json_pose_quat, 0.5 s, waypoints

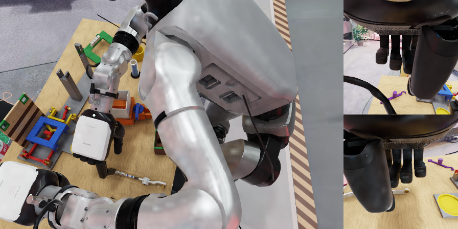R 137 163 224, -24 0 -97, 9 100 -3, 36, tips 6 84 207, -10 172 199, -14 79 131, -32 79 122, -51 87 115. L 247 272 344, 10 -52 -85, -96 17 -21, 26, tips -57 -98 195, -70 -168 185, -50 -79 119, -66 -78 108, -83 -83 96. Camera -54 359 879, 8 -48 -87, -99 -17 0
{"right": {"position": [0.137, 0.163, 0.224], "rotation": [0.122, -0.045, -0.991, 0.007], "gripper": 0.036, "thumb": [0.006, 0.084, 0.207], "index": [-0.010, 0.172, 0.199], "middle": [-0.014, 0.079, 0.131], "ring": [-0.032, 0.079, 0.122], "little": [-0.051, 0.087, 0.115]}, "left": {"position": [0.247, 0.272, 0.344], "rotation": [0.127, 0.598, -0.753, 0.242], "gripper": 0.026, "thumb": [-0.057, -0.098, 0.195], "index": [-0.070, -0.168, 0.185], "middle": [-0.050, -0.079, 0.119], "ring": [-0.066, -0.078, 0.108], "little": [-0.083, -0.083, 0.096]}}

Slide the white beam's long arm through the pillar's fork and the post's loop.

{"right": {"position": [0.131, 0.172, 0.232], "rotation": [0.121, -0.033, -0.992, -0.007], "gripper": 0.033, "thumb": [0.006, 0.083, 0.207]}, "left": {"position": [0.247, 0.273, 0.344], "gripper": 0.033, "thumb": [-0.057, -0.097, 0.195]}}
